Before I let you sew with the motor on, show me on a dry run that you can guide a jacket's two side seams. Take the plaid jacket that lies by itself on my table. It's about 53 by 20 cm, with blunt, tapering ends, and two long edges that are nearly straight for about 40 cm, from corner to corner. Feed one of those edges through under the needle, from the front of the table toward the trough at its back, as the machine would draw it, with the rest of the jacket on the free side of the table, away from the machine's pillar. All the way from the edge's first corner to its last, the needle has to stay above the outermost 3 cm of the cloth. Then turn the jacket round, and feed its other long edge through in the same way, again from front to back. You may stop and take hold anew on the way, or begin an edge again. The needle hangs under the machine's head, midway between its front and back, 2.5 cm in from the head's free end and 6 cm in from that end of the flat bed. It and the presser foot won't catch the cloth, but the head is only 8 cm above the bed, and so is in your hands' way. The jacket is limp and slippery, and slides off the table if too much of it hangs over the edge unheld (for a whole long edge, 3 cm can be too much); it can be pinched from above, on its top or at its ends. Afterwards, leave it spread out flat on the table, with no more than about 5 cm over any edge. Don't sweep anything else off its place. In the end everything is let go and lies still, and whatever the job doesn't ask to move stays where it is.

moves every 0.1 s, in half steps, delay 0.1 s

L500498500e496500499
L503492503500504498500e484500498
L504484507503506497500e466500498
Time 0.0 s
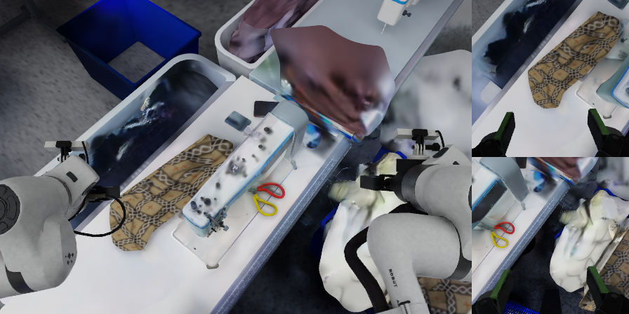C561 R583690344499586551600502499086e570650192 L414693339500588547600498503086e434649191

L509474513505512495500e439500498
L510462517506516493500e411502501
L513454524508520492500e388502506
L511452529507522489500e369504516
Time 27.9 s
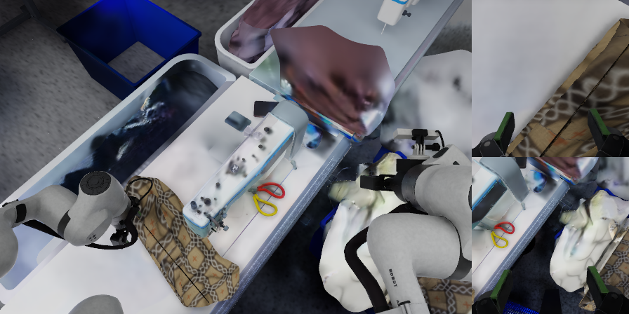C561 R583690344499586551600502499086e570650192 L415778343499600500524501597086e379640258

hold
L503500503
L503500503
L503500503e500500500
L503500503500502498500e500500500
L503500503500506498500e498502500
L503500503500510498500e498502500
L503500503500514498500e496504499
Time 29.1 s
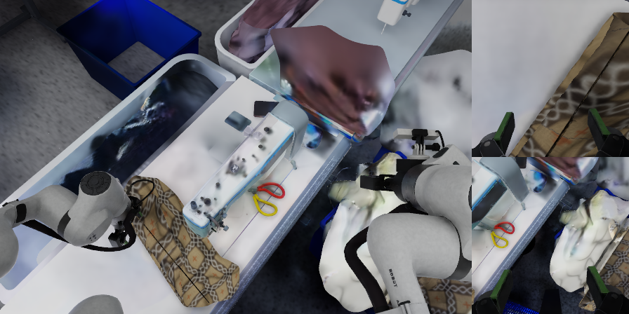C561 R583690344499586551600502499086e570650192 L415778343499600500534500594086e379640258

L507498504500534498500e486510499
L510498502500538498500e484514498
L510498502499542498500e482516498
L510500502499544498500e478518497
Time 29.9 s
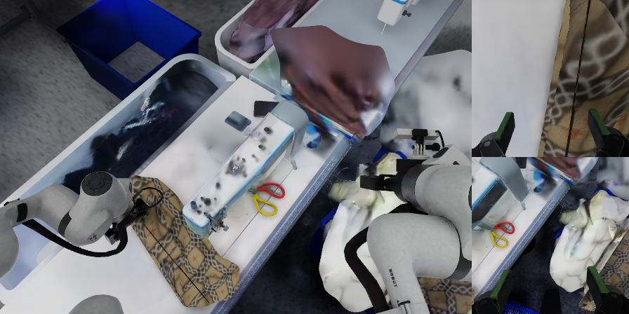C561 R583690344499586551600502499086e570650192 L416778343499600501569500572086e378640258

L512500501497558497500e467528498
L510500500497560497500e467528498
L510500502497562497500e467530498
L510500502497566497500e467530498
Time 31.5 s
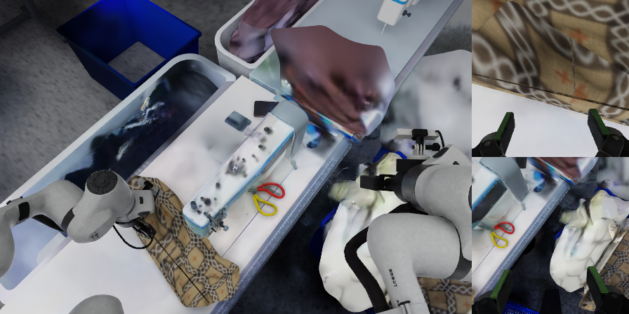C561 R583690344499586551600502499086e570650192 L420777343501600500582499443086e371647257

L506498508499580498500e467540502
L506500508499580498500e467540502
L504500507497580497500e467540502
L504500507496580499500e468540503
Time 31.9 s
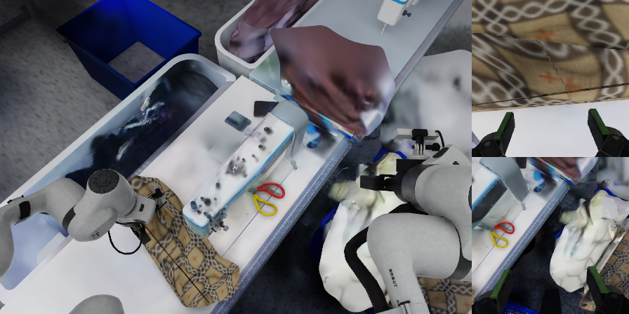C561 R583690344499586551600502499086e570650192 L421777344501600500553500415086e368650257

L504500507496580499500e468540505
L504500507498580500500e468540505
L504500507498580500500e470540505
L504500507498580500500e470540503
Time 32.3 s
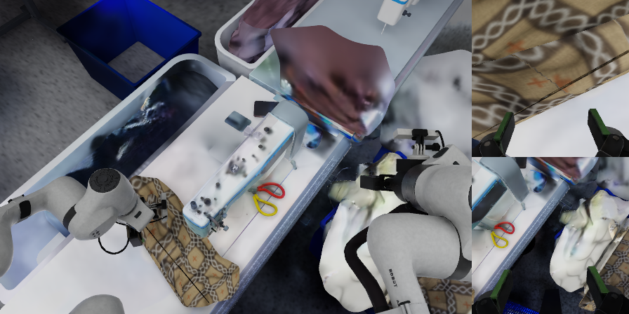C561 R583690344499586551600502499086e570650192 L421777344501600500514500401086e366652257

L504500507496580499500e470542505
L504500507496578499500e472542506
L502500509496576499500e472542506
L502500509498576500500e472540506
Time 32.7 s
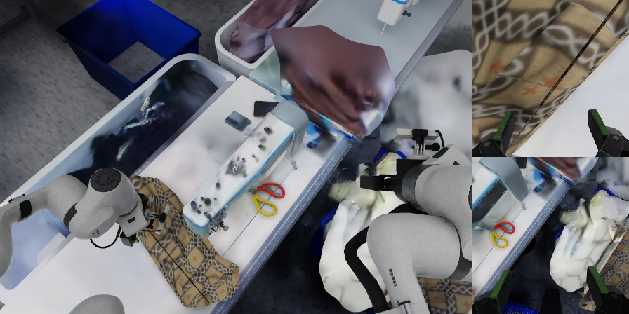C561 R583690344499586551600502499086e570650192 L422777344501600500474500403086e364655257

L502500509498576501500e474540506
L502500507498574501500e474540506
L502500507498572501500e475540509
L502500509496570501500e475540509
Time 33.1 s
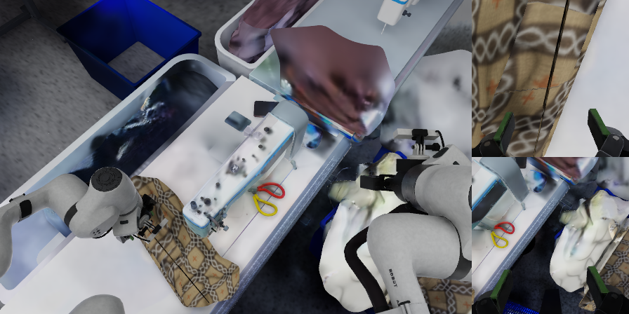C561 R583690344499586551600502499086e570650192 L422776345501600500440501420086e362658257

L502500509496568501500e475540509
L502500509496568501500e477540509
L502502509498566501500e478538507
L500502508498564501500e478538507
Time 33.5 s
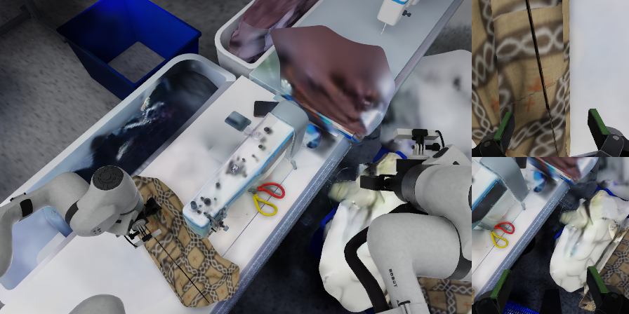C561 R583690344499586551600502499086e570650192 L423776346501600500416501445086e361660257

L501502506498562501500e480538507
L501502506498560501500e480536507
L500500508498556501500e482536508
L500500508496554501500e482536508
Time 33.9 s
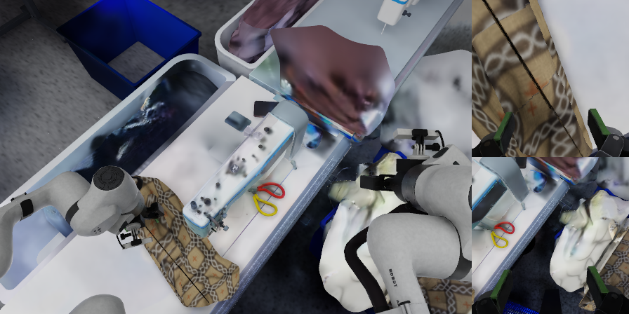C561 R583690344499586551600502499086e570650192 L423776346501600501403501474086e359662257

L500500508496552501500e481536510
L500502508498550501500e483534510
L500502508498546501500e483534510
L499502506498542501500e484532508
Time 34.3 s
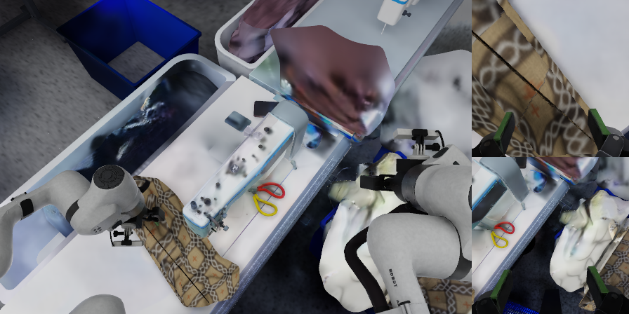C561 R583690344499586551600502499086e570650192 L423776347501600501400501499086e358664257

L499502506498540501500e485532511
L499502506497536503500e485532511
L499502506497534503500e485530511
L499502506497530503500e487530511
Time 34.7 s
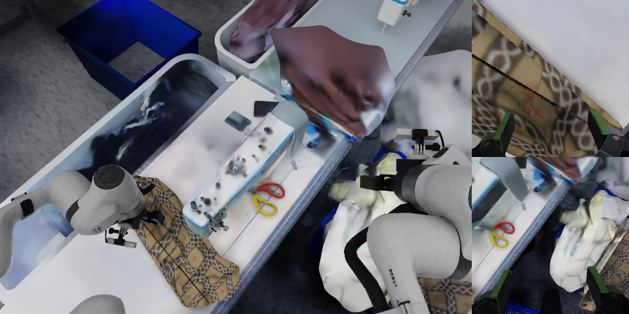C561 R583690344499586551600502499086e570650192 L424776347501600501402501518086e358666257

L499502506496526501500e487528511
L498502508496522501500e487526511
L498502508496520501500e489526512
L499502506496516501500e489524510
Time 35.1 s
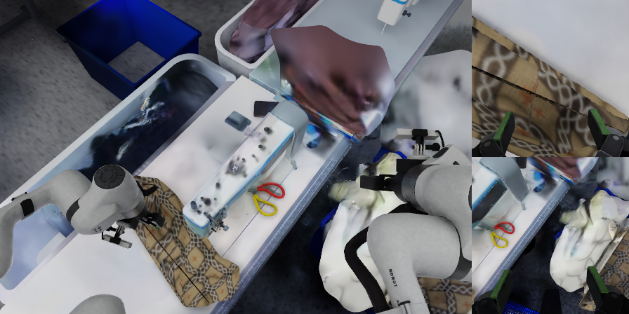C561 R583690344499586551600502499086e570650192 L424776347501600501405500530086e357667257

L499502504496510501500e489524510
L499502504495506503500e489522510
L498502501495504503500
L497502503
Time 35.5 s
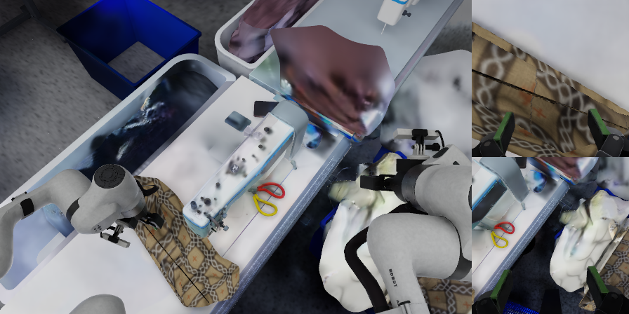C561 R583690344499586551600502499086e570650192 L424776347501600501406500534086e357667257

L499502504
L501502504
hold
hold
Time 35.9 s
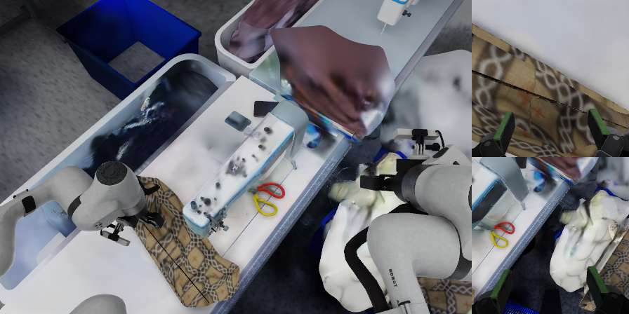C561 R583690344499586551600502499086e570650192 L424776348500600499407500536086e356670259

hold
L499502498
L497502497
L497502497
L497502497
L499502498
L499502498
L499502498
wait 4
L512506503502504500500
L527510506502508500500
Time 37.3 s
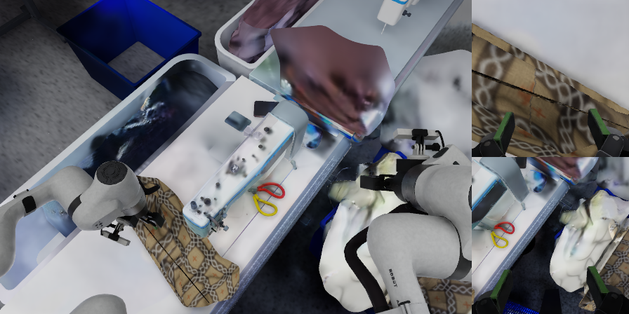C561 R583690344499586551600502499086e570650192 L424776348500600499407500536086e355671259

L537522507500512500500
L545530511500512498500
L538536511500510498500e497526547
L529536515503508497500e495528538
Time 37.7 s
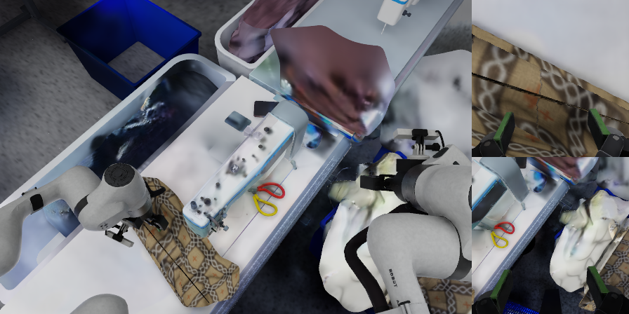C561 R583690344499586551600502499086e570650192 L427779348498600499409499541086e356671263

L523532516503504497500
L521522513501500494500
L520518513501498494500
L518516512501498494500
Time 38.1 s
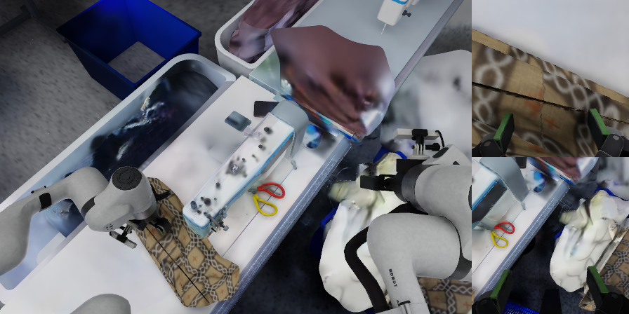C561 R583690344499586551600502499086e570650192 L428784348497600499411498545086e356673267

L518520512501498494500
L518524512501500494500
L518526512
L516522510
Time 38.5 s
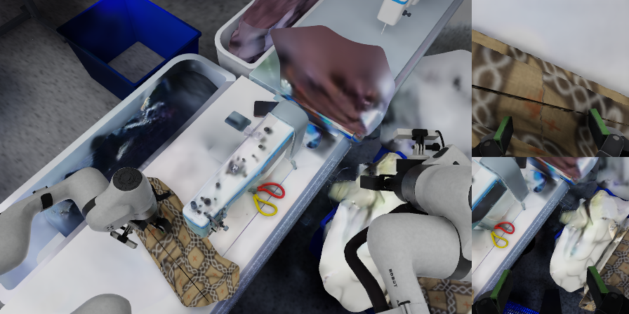C561 R583690344499586551600502499086e570650192 L428785348497600499411498545086e355674267

L516518510e493528513
L516516510e493526511
L515516508501498494500
L515516508
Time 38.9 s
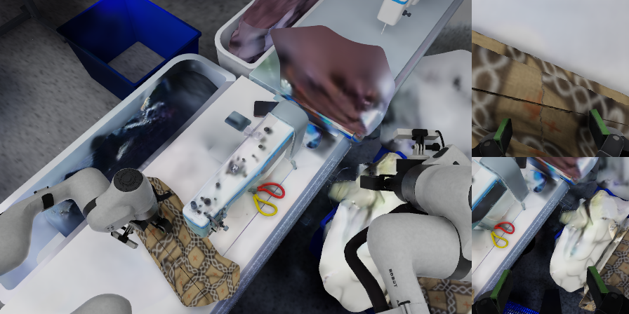C561 R583690344499586551600502499086e570650192 L429786349498600500411498546086e355675268

L513516505
L513514505499496496500
L513514505499496496500
L513514505499496496500
L513514505
L513518505
L511522505
L511524505
L516526494499494496500
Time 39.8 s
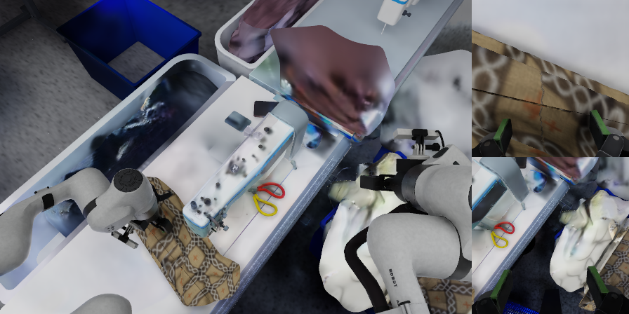C561 R583690344499586551600502499086e570650192 L429786349498600500411498546086e355676268

L521528482499492496500
L527528463499488496500
L533528446497484495500
L545528424495480495500
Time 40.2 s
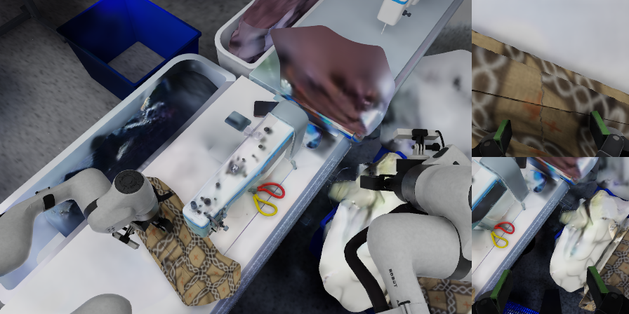C561 R583690344499586551600502499086e570650192 L429787349497600502411497545086e355676268

L552526403495478495500
L561526391493478494500
L565524384493478494500
L570522387491478496500
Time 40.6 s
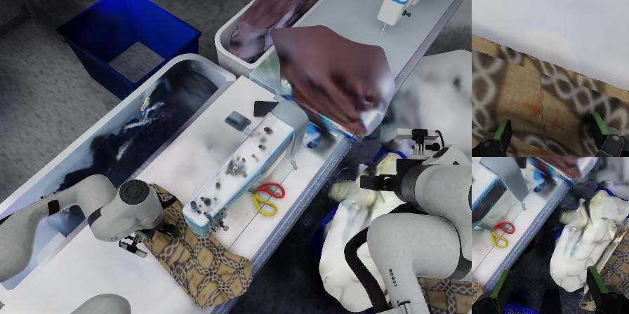C561 R583690344499586551600502499086e570650192 L435787343498600503407497537086e354676266

L572520396493480496500
L572520406492482498500
L575520411492486498500
L578520414492488498500
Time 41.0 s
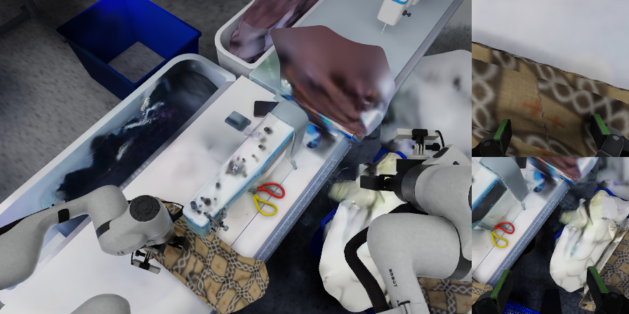C561 R583690344499586551600502499086e570650192 L443787332499600503404499529086e354676266

L581518410492492498500
L563518427492494500500
L558518430492496500500
L551516434492496500500
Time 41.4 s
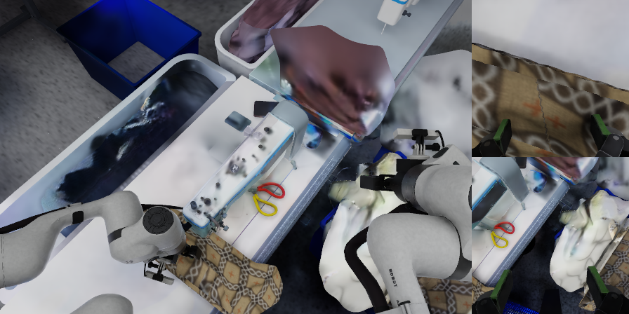C561 R583690344499586551600502499086e570650192 L452787325500600503404499527086e356676271

L546516435492496500500
L536516445492496500500
L531516448493498502500
L528516451493498502500
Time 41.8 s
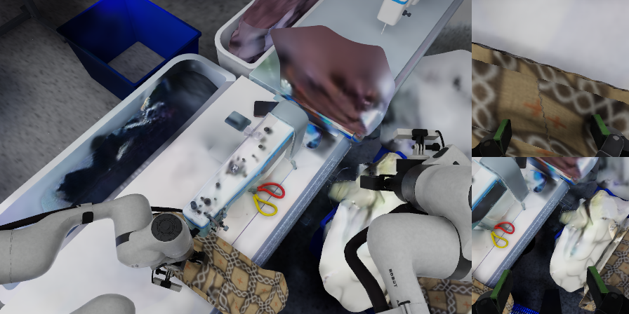C561 R583690344499586551600502499086e570650192 L458787321501600503404500526086e357676275

L526516453493496502500
L523518454493496502500
L522520458493496502500
L520520458493496502500e511506533
